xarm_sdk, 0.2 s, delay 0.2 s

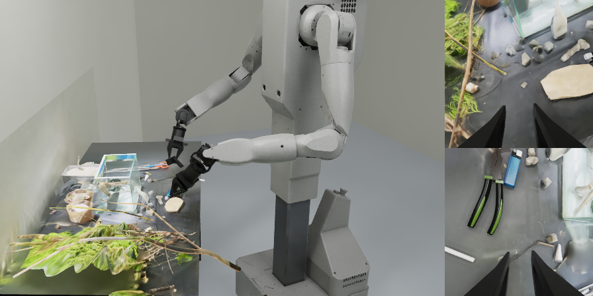R 492 -255 100, 38 33 -87, 90 -33 27, 26. L 602 96 115, 51 -37 -77, -70 -70 -13, 33. Base. Camera 1102 1647 887, -39 -86 -34, -91 41 0
right.set_servo_cartesian([492.5, -255.3, 100.4, 162.8, -25.0, 77.1])
right.set_gripper_position(244)
left.set_servo_cartesian([602.0, 96.4, 114.7, -170.3, -38.2, -51.1])
left.set_gripper_position(307)
base.move(0.0, 0.0, 0.0)

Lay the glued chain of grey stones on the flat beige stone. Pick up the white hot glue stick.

right.set_servo_cartesian([470.1, -251.1, 88.0, 165.5, -19.6, 91.4])
right.set_gripper_position(250)
left.set_servo_cartesian([601.9, 53.6, 95.5, -172.5, -35.0, -60.4])
base.move(-0.2, 0.0, 0.0)
